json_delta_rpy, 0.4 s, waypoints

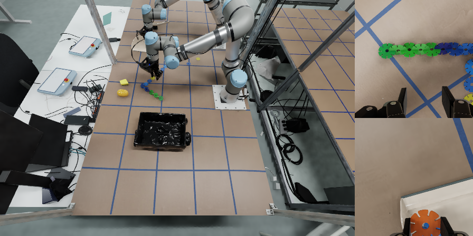R 690 -175 75, 0 0 -100, 93 -37 0, 38. L 596 333 175, 0 0 -100, 82 -57 0, 44. Camera 460 1130 1018, -3 -48 -88, -100 -1 5

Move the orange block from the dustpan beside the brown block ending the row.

{"right": {"position": {"x": -176.2, "y": 82.7, "z": -40.0}, "rotation": {"roll": 0.0, "pitch": 0.0, "yaw": -10.4}, "grip": 0.39}, "left": {"position": {"x": 0.0, "y": 0.0, "z": 0.1}, "grip": 0.50}}
